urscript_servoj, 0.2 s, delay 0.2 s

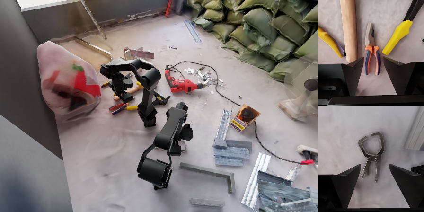R joints 59 72 44 -61 0 72, 95 -9 59, 0 0 -100, -24 -97 0, 70. L joints 131 79 50 -61 0 103, -141 325 64, 0 -1 -100, 47 -88 1, 47. Camera -39 -348 825, 11 60 -79, 98 -18 0
servoj([1.0267, 1.2591, 0.7595, -1.0681, 0.0046, 1.2609]) # right
rq_move(47) # right
servoj([2.2876, 1.3828, 0.8729, -1.0671, -0.0032, 1.7912]) # left
rq_move(117) # left

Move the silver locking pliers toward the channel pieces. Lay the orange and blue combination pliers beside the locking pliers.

servoj([1.0267, 1.2715, 0.7295, -1.0281, 0.0011, 1.2605]) # right
servoj([2.2792, 1.3955, 0.8393, -1.0222, -0.0075, 1.7757]) # left
